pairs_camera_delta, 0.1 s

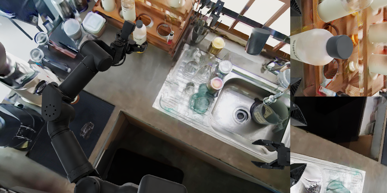R 488 249 1036, -70 5 71, 15 -97 21, 75. L -39 -302 1148, 37 -49 79, 87 49 -10, 108. Camera 1253, 0 -20 -98

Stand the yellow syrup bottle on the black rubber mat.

R: position x=+0 y=+0 z=+0 grip=+1 | L: position x=+11 y=-19 z=+7 rotation rx=+0.1 ry=+0.1 rz=-0.4
